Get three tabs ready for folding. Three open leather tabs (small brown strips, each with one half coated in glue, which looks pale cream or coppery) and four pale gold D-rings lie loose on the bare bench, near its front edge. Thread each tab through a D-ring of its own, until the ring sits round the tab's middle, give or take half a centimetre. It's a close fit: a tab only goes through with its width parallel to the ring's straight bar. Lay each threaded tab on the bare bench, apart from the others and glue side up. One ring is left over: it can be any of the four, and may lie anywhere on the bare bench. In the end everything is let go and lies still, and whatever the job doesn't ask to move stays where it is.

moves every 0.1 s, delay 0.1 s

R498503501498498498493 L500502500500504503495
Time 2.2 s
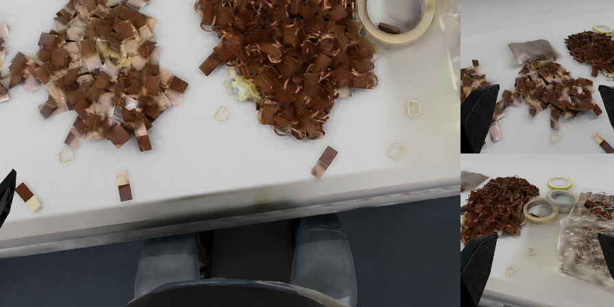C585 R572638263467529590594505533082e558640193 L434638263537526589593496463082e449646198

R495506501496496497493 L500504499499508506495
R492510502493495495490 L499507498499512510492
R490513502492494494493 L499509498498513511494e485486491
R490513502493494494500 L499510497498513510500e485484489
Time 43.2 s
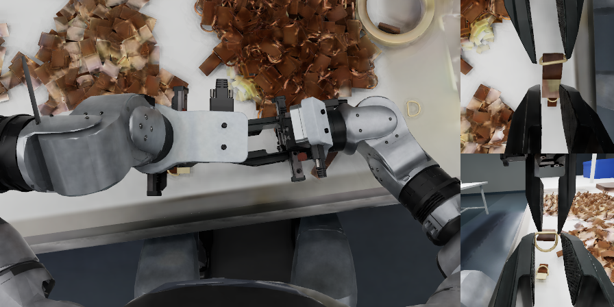C585 R495654265402489486485507599020e562641237 L490657265529596498500498400014e440613258

hold
hold
hold
hold
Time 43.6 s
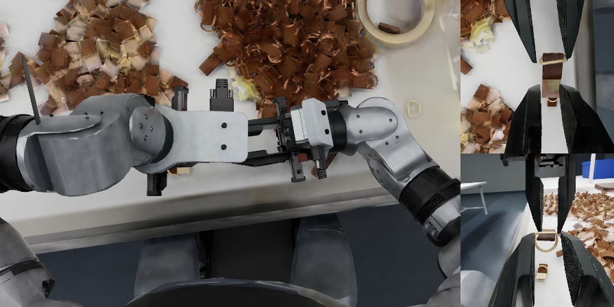C585 R495654265401489487486506599020e562641236 L490657265529596498500498400014e440613258

hold
R498501500501502500490
R496501500501506500490
R494501500502508500490
R493500500503508500490
R495500500502505500490
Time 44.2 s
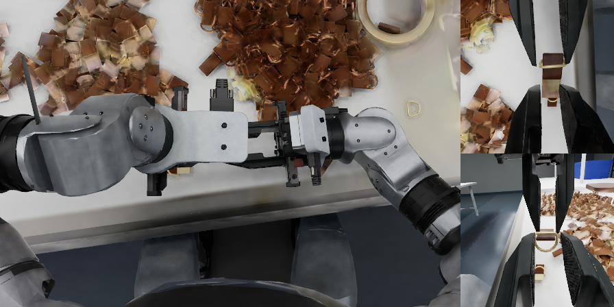C585 R494655265401489494493505600020e563642234 L490657265529596498500498400014e440613258

R495500500502504500490
R494501500501504500490
R495501499
R494500499501502501490
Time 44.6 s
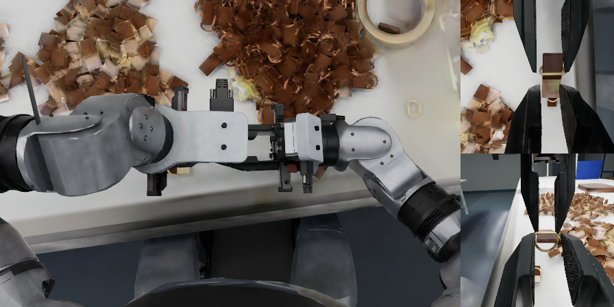C585 R493655265401490499499503600020e563642233 L490657265529596498500498400014e440613258

R494500499
R496500499
R497500499
R498500499
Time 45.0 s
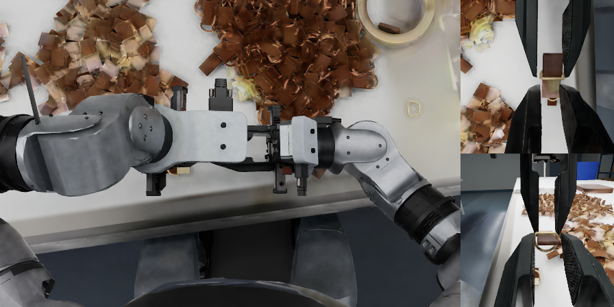C585 R492655265401489500500502600020e562643232 L490657265529596499501498400014e440613258

R498500499
R498500499
R498500499
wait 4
R501499500500501500490
R502498500
R500498500499497500490
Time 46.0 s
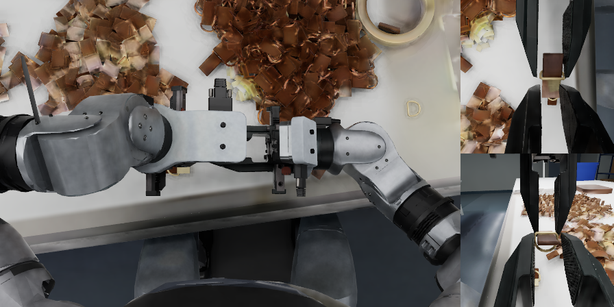C585 R491655265401489501501502600020e562643233 L489657265528596499501498400014e440613258

R499498501498493500490
R498499500499495500490
R498500500499501501490
R497500500500504501490
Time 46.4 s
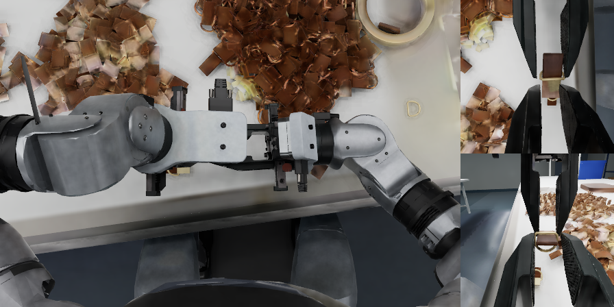C585 R491655264401490497497503600020e562643234 L489657265528596498501498400014e440613258

R497500500501505500490
R497499500502503500490
R498499499 L502499499
L503499499
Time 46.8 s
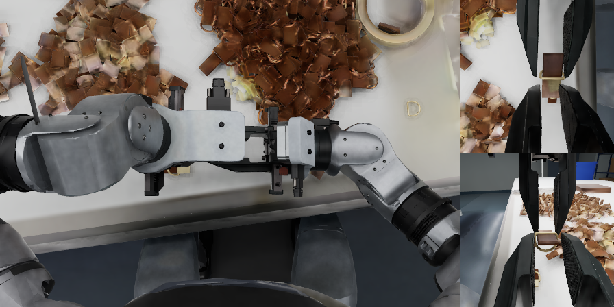C585 R491656265401489502502502600020e562643232 L489657265527596499502498400014e439613258

L503499499
L503499499
L502499499
L502499499
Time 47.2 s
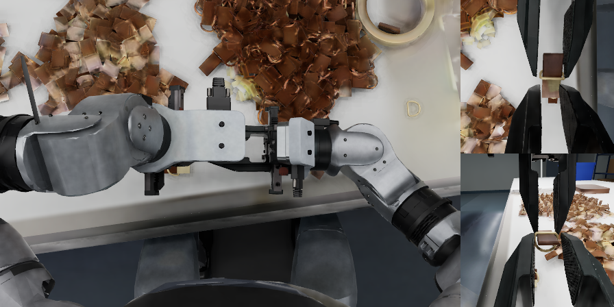C585 R491655265401489503502502600020e562643232 L489657265527596499502498400014e440613258

L502499499
L503499499
L503499499
L502499499
L502499499
L502499499
R500499499 L502499499
R502498500 L502499499
R501499500501503500490 L502499500
R499499499502507501490 L502500500
R498499500502504501490
R497499501501499500490
R497500501499495499490
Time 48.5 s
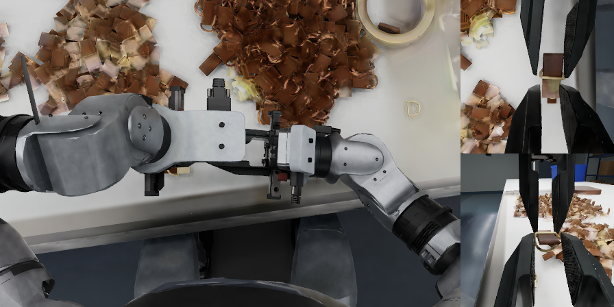C585 R491655265401488507507501600020e562643230 L489657265527596498502498400014e439613258

R497500501498494500490 L502499500
R497500500498496500490 L502499500
R498500500 L502499500
R498499500 L503499500
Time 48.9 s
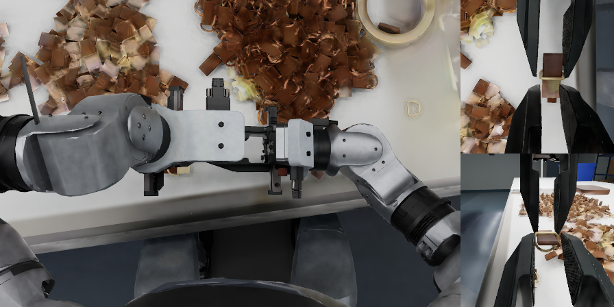C585 R490656265401489502502500600020e562643232 L488658265527596499502498400014e439613258

R498499500 L503499500
R498499500 L503499500
L503499500
L503499500
L503499500
L503499500
R498499500 L503499500
L503499500
L503499500
L503499500
R501499500 L503499500
R504499500 L503499500
R506498500 L503499500
R507498501499499500490 L502499500
R505498501
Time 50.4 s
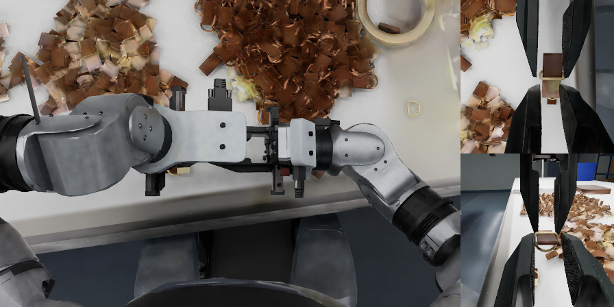C585 R491655265401489502501501600020e562643232 L489657265528596498501498400014e440613258

R506498501
R507498501
R506498501 L498501500
R504499502 L496501501
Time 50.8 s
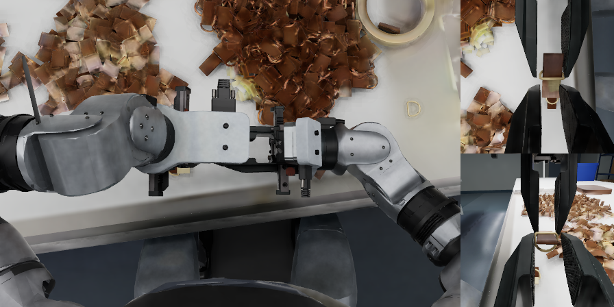C585 R493655264401489501501502600020e563642232 L491657265531595498500498400014e440613259

R503500502 L496502501
R503500502 L496502501
R503500502 L496502501
R503500502 L496501501
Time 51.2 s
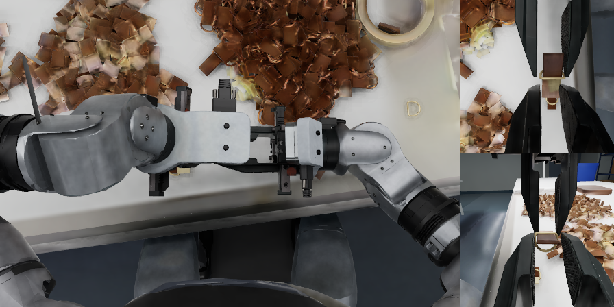C585 R493655264401489501500502600020e563642232 L491657265530595498500498400014e440613259

R502499502 L497501501
R502500502 L498501500
hold
hold
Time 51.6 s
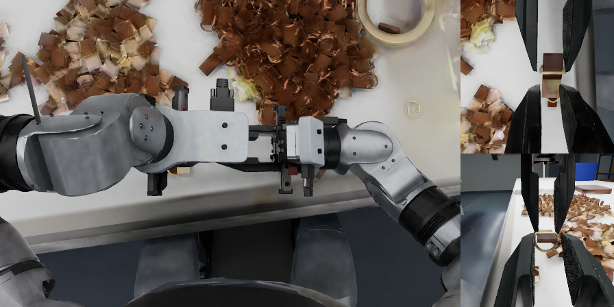C585 R493655265401489501501502600020e563642232 L490657265529596499501499400014e440613258

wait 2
R500500500
R499500500
hold
Le497495499
R499500500500500500514 Le497495499
R499500499500500500514
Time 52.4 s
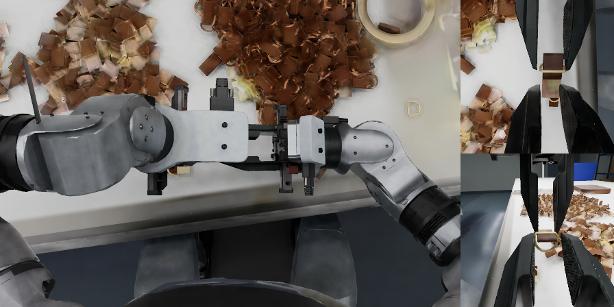C585 R493655265401489501501502600020e563642232 L490657266529596500501499400014e440613259

R499500499500500500511
hold
hold
hold
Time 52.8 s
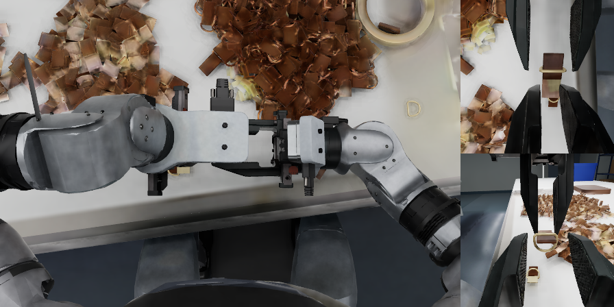C585 R493655265401489501501502600032e563642232 L490657265529596499501499400014e439612258

hold
R503499500
R507498500
R512497500
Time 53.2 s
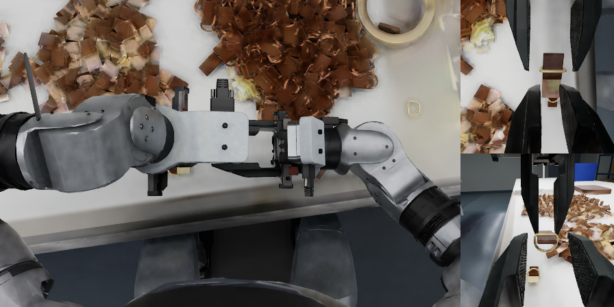C585 R494655264401490501501502600032e564642232 L490657265529596499500499400014e439611258

R516495501 Le496491498
R517493502 Le496488498
R515492502
R513492503500501498500 L498502499500505501490
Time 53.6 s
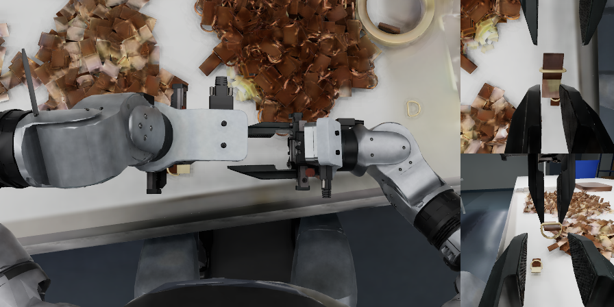C585 R498654264400490500500503600032e567640231 L490657266529596500501500400014e439609258

R512492503500501495500 L495502502502508504490
R513493503500501493500 L495504508505512506490
R514493504500501493500 L497506508504514506490e504481503
R515494505500501493500 L497507509504513506490e505483503
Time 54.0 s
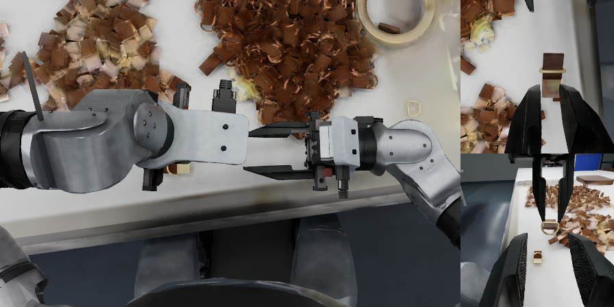C585 R503653264400497499499503600032e571636230 L489658266525597498491500400014e439606259

R516495506500501492500 L497509509503513506490
R516495507501501492500 L497511511504512507490
R516496508501501492500 L498510512505513506490
R516496508501501493500 L499509513505513507490
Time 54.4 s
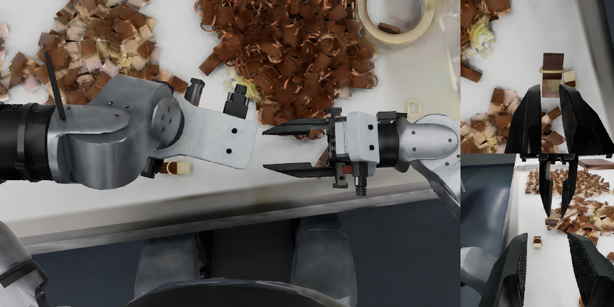C585 R508652264400508499499503600032e575630230 L488661269517599498474502403014e442603261

R517497509501501492500 L499509513504513507490
R517498508501501492500 L499509513504512506490
R517498509501502492500 L499510513505512506490
R517499509501502492500 L500510512505513506490
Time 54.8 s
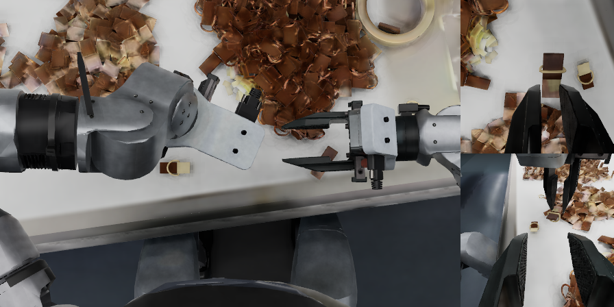C585 R514653266402519499500503600032e578625230 L489664272509600499459503409014e446602263

R517498509501501492500e504492499 L501509512505513507490
R517499510501501492500 L500509512505512507490
R518501510502502491500 L501510512505512507490
R519503509502502490500 L500510511505512506490
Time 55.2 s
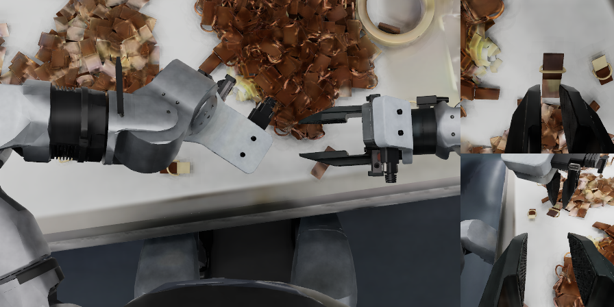C585 R519653267404528499500504600032e579622230 L490668274501600502445502417014e451602265

R519502510502501490500 L501510510505513506490
R519502511502501490500 L502510508505513507490
R519502511502502491500 L502509507505513507490
R520503510501502491500 L501507506505510505490
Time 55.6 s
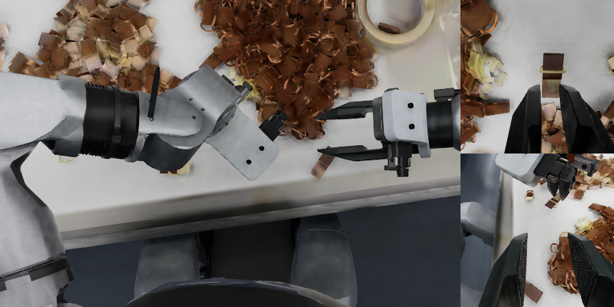C585 R525656269408539499500503600032e580619231 L492673275494600506431500428014e457603267

R520502511502502490500 L499505504505507504490
R519502511502501490500 L500505503504506504490
R518502510502501491500 L503504499503504503490
R517502510502502491500 L505503496502502501490
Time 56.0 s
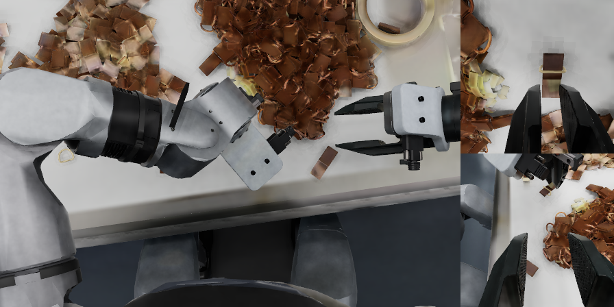C585 R529657270412548498500503600032e581617231 L493676274491599508425498434014e461604268

R518503510501502491500 L506502494
R516502509501502492500 L505502493
R516503509502502492500 L506502491
R517503509502502492500 L506502491
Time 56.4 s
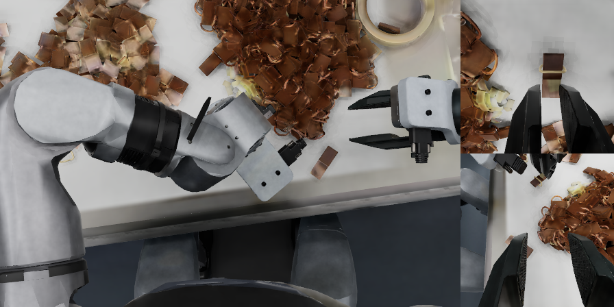C585 R533659272417555498500503600032e581616232 L496677272491599510424500435014e464606268

R518503510502502491500 L507502490
R515502509501502493500 L503502494e505507500
R516503508501501492500 L502502495502499501490e506507499
R518504509501502491500 L503502496503500502490
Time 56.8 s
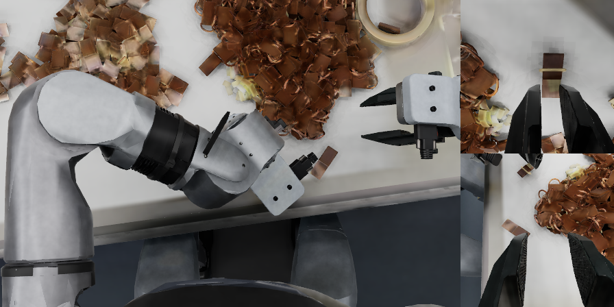C585 R538661273422563498500502600032e581615233 L499678268491599509425499434014e468609268

R519504510502502490500 L504501496503500502490
R520505510501502490500 L502501498
R521505510501502490500 L500501500502500501490
R520505510501502490500 L499502500
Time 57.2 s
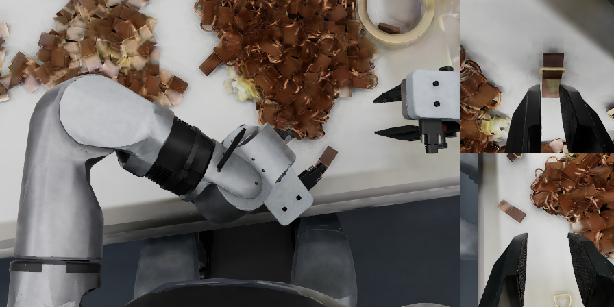C585 R543663275429571498500502600032e581614234 L502678265490599511425499434014e471611268

R518506510502502490500 L498501501502500501516
R518506510502501490500 L498501502502500501516
R518506510502502491500 L498500503502500501512
R518507510501502490500 L497496503
